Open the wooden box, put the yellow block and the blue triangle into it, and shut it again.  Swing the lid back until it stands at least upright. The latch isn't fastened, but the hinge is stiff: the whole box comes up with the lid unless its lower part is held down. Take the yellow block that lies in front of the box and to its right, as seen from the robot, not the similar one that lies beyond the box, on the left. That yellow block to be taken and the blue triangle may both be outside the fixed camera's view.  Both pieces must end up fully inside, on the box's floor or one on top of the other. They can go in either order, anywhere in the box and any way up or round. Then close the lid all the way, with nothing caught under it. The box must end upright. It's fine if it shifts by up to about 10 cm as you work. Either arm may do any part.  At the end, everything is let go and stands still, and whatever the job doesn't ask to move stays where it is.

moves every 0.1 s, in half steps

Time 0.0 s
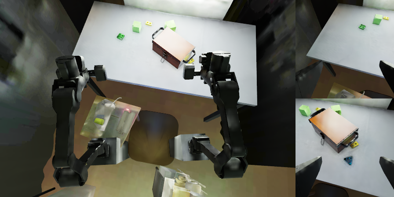C573 R557665337496567574600500506087 L429660331492563577600501509086

R497510505502512512460 L523512524503498485460
R496520511504524524460 L548524548507498470460
R493530518509538537467 L573538572510496453468
R492534520511544545489 L585542584510496445489
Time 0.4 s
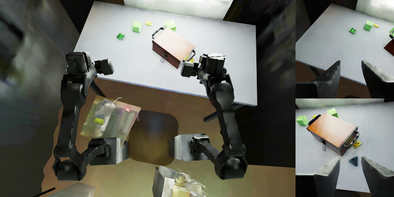C573 R555670340498564577598518488036 L439666341504560580597479511036

R490536520513544548506 L588546589507496442507
R492536520513544548500 L590544589507498440500
R492536522513542548500 L590544589503500440500
R492536522516542550500 L590544589501500441500
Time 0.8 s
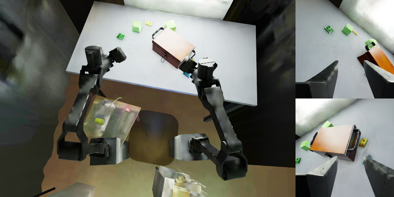C573 R553677344503557582578550463039 L456675359525551582580442512038

R492536522516540552500 L590542589497500440500
R490536520516540552500 L590540589497504440500
R490538520516538554500 L590542589493506440500
R490538520518536552500 L588542589491506441500
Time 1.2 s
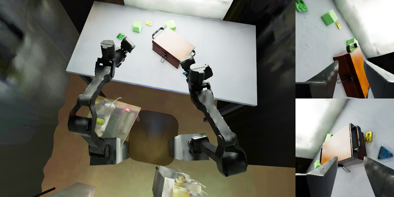C573 R551685348509549587543577453039 L474685378545539580550415514038

R492538522518536554500 L588544587490506445500
R490536524521534555500 L586546588488508447500
R493540526521532555500 L583554584489506461500
R493544526521530555500 L579558583492504471500
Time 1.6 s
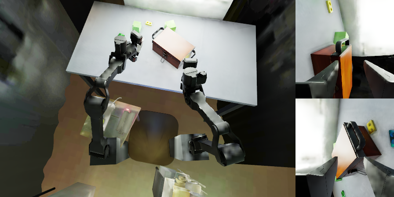C573 R549693353514541590501591459039 L491696395558529576522404520038

R494548532521526555500 L557552565497502486500
R495554538521522555500 L540544547499502494500
R500550541513514534500 L519518523
R504542540506508511500 L507502507
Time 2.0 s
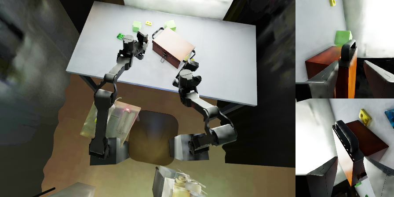C573 R548703360516535592469590471039 L498704402560527575518404520038

R505522526
R501506508
hold
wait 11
R506510519 L518514519496502503500
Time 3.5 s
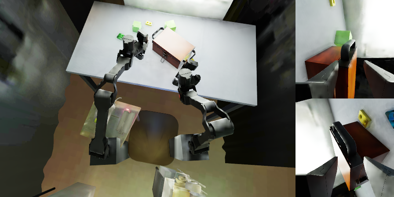C573 R549706362517534592469591472039 L499704403561527575518404520038

R511520537 L537528536493504507500
R511520545500502502500 L540526541495504507500
R508520541 L536520540
R504512524500502500461 L519510525500500500462
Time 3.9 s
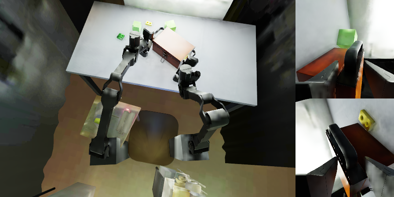C573 R551709370518535592468591472031 L506709410561531573522405523031

R501504508500500500461 L506502509500498500462
R498502500500498500477 L498502500500500500476
R498500500500500500483 L498498500500500500485
R498500500498500500483 L500500500498500500485
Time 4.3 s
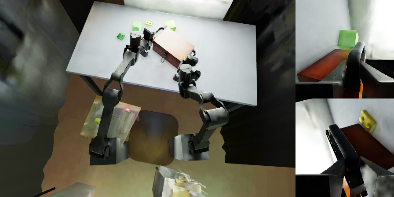C573 R552710370518534592469591472018 L506710411561532573522405523016

R500500500500500500483 L500496500500500500485
hold
hold
R498502500 L496498499500498500490
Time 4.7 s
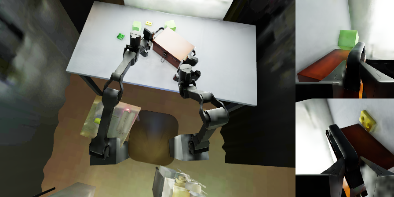C573 R551710370518534592469591472018 L506710411561532573522405524016

L491500496500496500490
R495502505497496496490 L481500487500490500490
R495500507499496494490 L472500481500484498490
R491500508499496494490 L465502474500480498490
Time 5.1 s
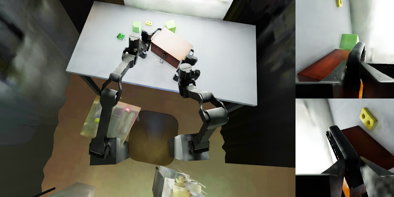C573 R550710371517535592472591471017 L502710408555532577520405525016

R491500508499496492490 L461502469500478500490
R490500510499496492490 L458502463500476500490
R490500510499496492490 L456504461500474500490
R490500510499490494490 L460500463500474498490
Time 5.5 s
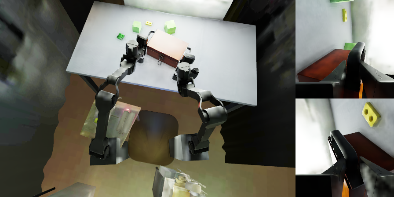C573 R548710372515535592477592469016 L495709402542532585516405528016

R492500510499486496490 L466500462500476498490
R493500507500484498490 L473500466500480500490
R495502505500486498490 L479498473500484500490
R498500502500492500490 L489498486500492500490
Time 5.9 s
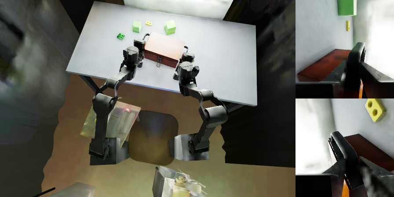C573 R547710374506535593482592466016 L489709395529532590512405530016

L497500494
hold
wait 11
L500502500500500500524
L500502500500500500524
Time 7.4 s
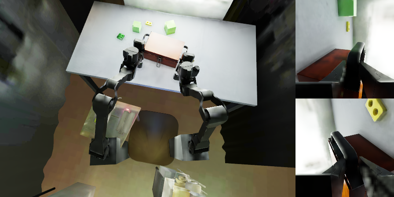C573 R547710374505535594482592466016 L489709394529531590511405529027

L500500500500500500522
hold
hold
hold
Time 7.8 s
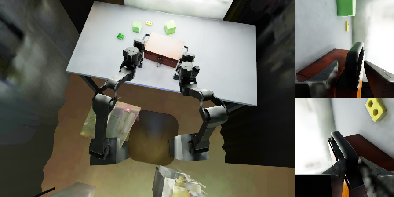C573 R547710374505535594482593466016 L489709394529531590511405529039

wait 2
L490488469
L480478439
L485488440511514524537
L496498456519528547537
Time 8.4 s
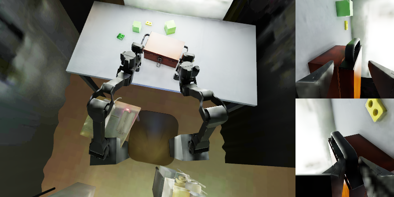C573 R547710374505535594482593466016 L486706385532531590522406525063

L507510470529538566524
L512514477534542571500
L513514483538542574500
L513516483540542574500
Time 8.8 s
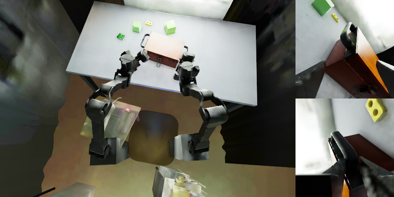C573 R547710374505535594482593466016 L488708381544528585567426490076

L513518483542542571500
L513518483544542569500
L513516485547540566500
L513516483549540564500
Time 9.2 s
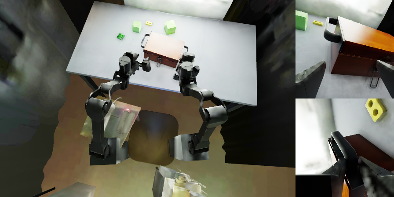C573 R547710374505535594482593466016 L491710378554527580583466455076

L510512488542532551500
L508510490531524537500
L503506495516510517500
L502504498505502507500
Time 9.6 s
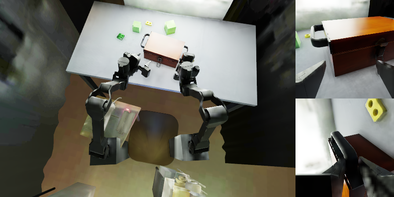C573 R547710374505535594482593466016 L492711376561525575577501437076

hold
hold
hold
L498504500
hold
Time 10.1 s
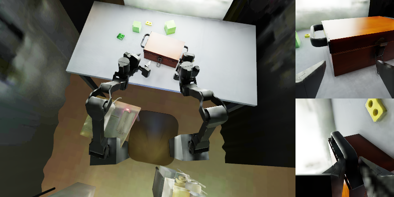C573 R547710374505535594482593466016 L492712376561525575578501437076

hold
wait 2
L508506511
L515510524
L518508531
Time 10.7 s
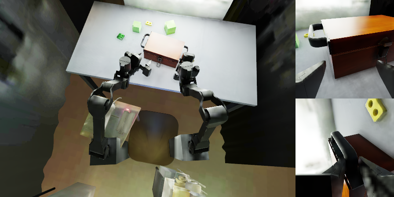C573 R547710374505535594482593466016 L494713379561525575578501437076

L520510531
L517508527
L519502523
L514500512
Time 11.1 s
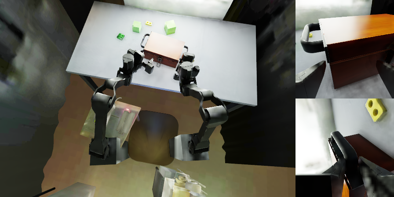C573 R547710374505535594482593466016 L498715384561525575578501437076

L511498504
L514500497
L515498495
L521504492
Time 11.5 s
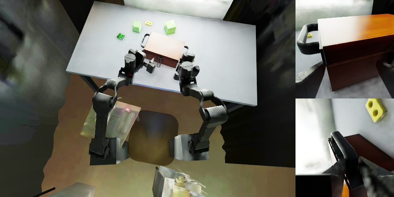C573 R547710374506535594482593466016 L499715384559525577579502439077

L521508492
R498498500494500503490 L519506492
R496492501489500504490 L513506492
R496484501478500510490 L509502492
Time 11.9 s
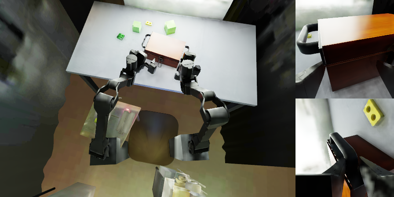C573 R549709374508541591480590461016 L500715384559525577579502439077

R496474501472498515490 L507504493
R494468503467496518490 L506504491
R493468503463496519490 L506504489
R494466503463496519490 L504504489
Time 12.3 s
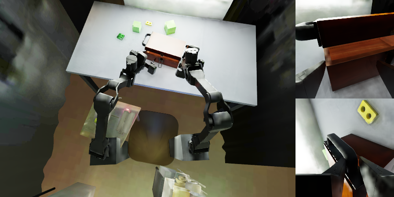C573 R549704374502562578471575441016 L501715383559525577579502438077

R493466503463496519490 L504502489
R493472503468496516490 L504504491
R493476503474498513490 L504504491
R490492502487498508490 L505504493
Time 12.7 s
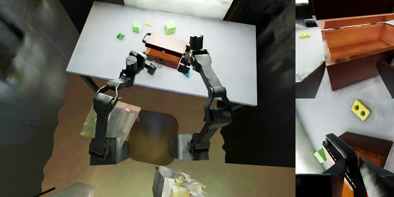C573 R549700375496577564465559427016 L500716382559525577579502438077

R490506500 L505502495
R492510500 L506502497
R492504501 L506502497
R490502500 L506502497
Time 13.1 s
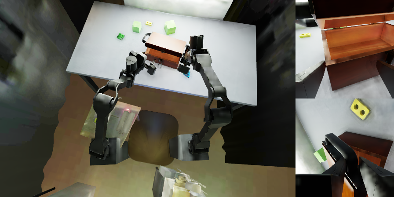C573 R549700375495577564464559427016 L500716382559525577579502439077

R492504500 L507502495
R492504500 L505502495
R492504500 L507502497
R492504500 L507500497
R492504500 L507500497
R494504499 L488488490498502498500
R492504500 L469476486498500498500
R492504500 L481468463503502506460
R494502499 L501462443508502513460
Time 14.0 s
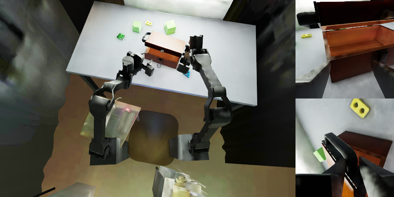C573 R548700375494577564464558427016 L498711376560526575578503437051

R494502499 L555476455515508528460
R496502501 L594486480522510539460
R496502501 L602492501521510535482
R496502499 L594496511517508527500
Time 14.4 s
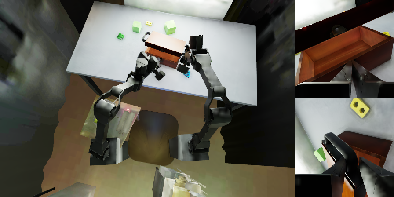C573 R548700375494577564464558427016 L515708372560530574569528433000

R496502499 L570502527509502515500
R496502499 L560506536503500507500
R496504499 L532518529
R496502499 L513528516
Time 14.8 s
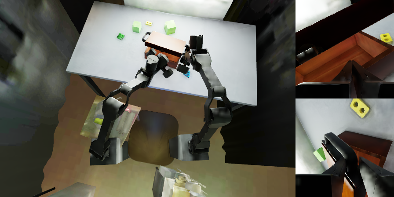C573 R548700375494576564464558427016 L526710377559530574566534433000

R496502499 L501528504
R496502499 L494530501
R496502499 L495536495
R496502499 L495536493
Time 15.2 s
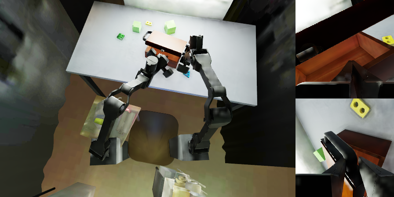C573 R548700375494576564464558427016 L526710378560526576567535435000

R496502499 L491538494
R496502499 L491540494
R496500499 L495536495
R496502499 L493534495494500503500
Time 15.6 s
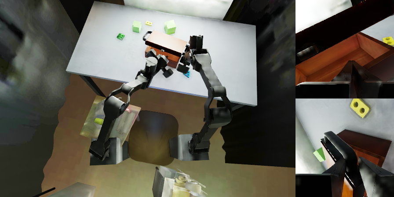C573 R548700375494576564464558427016 L526710378560524576568535435000

R496502499 L493532495494500503500
L493534495493498503500
R496502499 L493532495493498505500
L493532497495498505500
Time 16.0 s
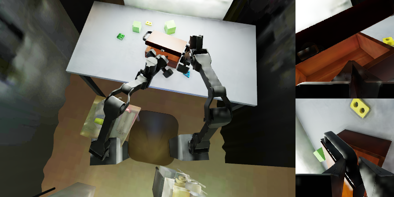C573 R548700375494576564464558427016 L526710378560523576568535435000

R496502499 L495532497495500505500
L495532495493500503500
R496502499 L493532495493500503500
R496502499 L493534495493498505500
R496502499 L495532495493498505500
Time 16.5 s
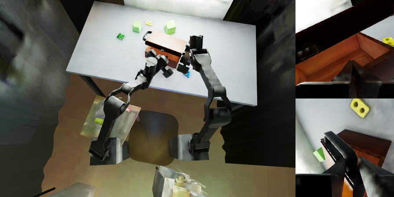C573 R548700375494576564464558427016 L526710378560523576568535436000

L493532495493498505500
L493532495493500503500
L493530497494500503500
R496502499 L493530497494498503500
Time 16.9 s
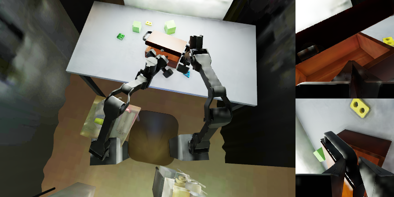C573 R548700375494576564464558427016 L526710378560523576568535435000

L495532495493500505500
L495534495493500505500
L493532495493500505500
L493534495493498503500
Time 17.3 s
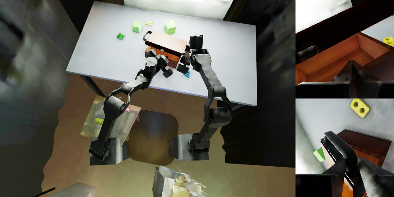C573 R548700375494576564464558427016 L526710378560523576568535435000

L493532497494498503500
R503494507519500492507 L493532495493498505500
R509486515540502486500 L495532495493500505500
R510478519533502490500 L493532497493500505500
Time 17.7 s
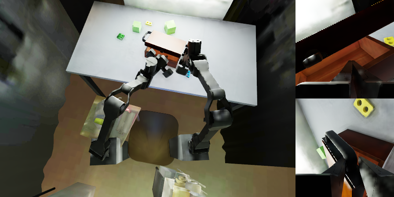C573 R548701375495570571467566432016 L525710378560524577568535436000

R513462524515504495500 L495532495494500503500
R520448533507506497507 L495532493494500503500
R524442540509506494500 L497530494493500503500
R527444548509508492500 L497530494493500505500
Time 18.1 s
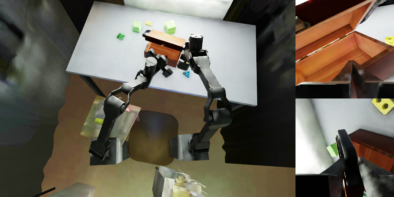C573 R549695380498566576468571437018 L525711379560523577569535436000

R530448553508510490500 L497530494493500505500
R530460553504510491500 L497528494494500503500
R535466554503508493500 L497532493493500503500
R533474557503508493508 L497530493493500503500
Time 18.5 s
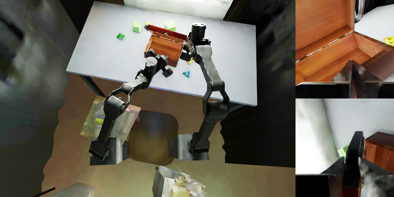C573 R553687392504564577470574440019 L525711379560523577569535436000

R533480557503508493500 L497530493495500505500
R535488556501508496500 L495530495495500505500
R535496556 L495532493493500505500
R534500551 L495530495493500503500
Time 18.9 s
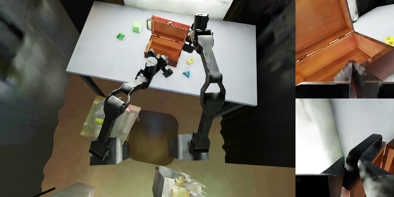C573 R558685403507563578469575442018 L525711378560524577569535436000

R533510547 L495528495494500503500
R529512535 L497528494494500503500
R527512525 L495532495493500505500
R521508512500502498507 L495530495493500505500
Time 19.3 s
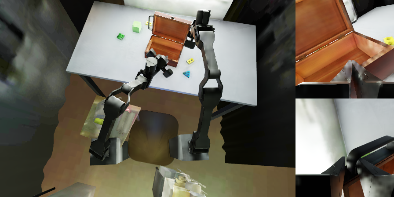C573 R560687410507562578469576442016 L526711378560524576568535436000

R517504505 L495530495494500503500
R514504501 L493530495494500503500
R514504501 L493530495493500503500
R512506500 L493530495493498505500
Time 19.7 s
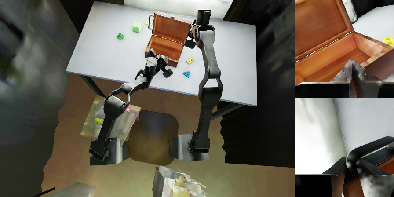C573 R561687410506562578469576442016 L526711378560523576568535436000

R512506500 L495528495495498505500
R512506500 L493530495495500505500
R514502499 L493530495493500503500
R512504500 L495530495493500503500
